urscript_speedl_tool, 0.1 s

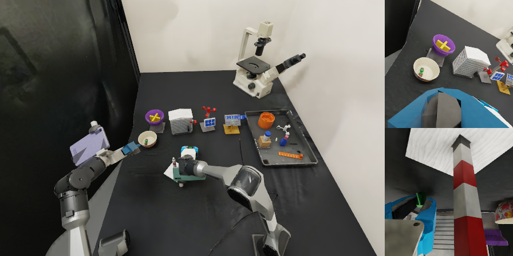R -19 834 573, 5 70 71, -100 0 8, 21. L -263 590 444, 17 47 87, 88 -46 8, 40. Camera 858, -1 75 66, 100 1 0

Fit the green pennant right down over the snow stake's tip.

speedl(in_tool([-0.032, 0.008, -0.033, -0.08, 0.03, 0.03]), a=5) # right
rq_move(245) # right
speedl(in_tool([0.000, 0.000, 0.000, 0.00, 0.00, 0.00]), a=5) # left
rq_move(186) # left
